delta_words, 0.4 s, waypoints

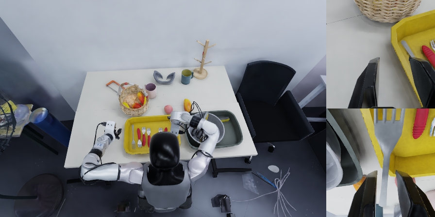R 81 950 520, 7 96 28, -98 2 18, 18. L -272 950 487, 21 57 79, 97 -1 -25, 32. Camera 1071, 0 83 55, 100 0 0

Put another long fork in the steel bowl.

R right 135 up 12 away 16 tipaway 9 cw 14 tipright 2 close 18 L right 0 tipaway 0 close 1
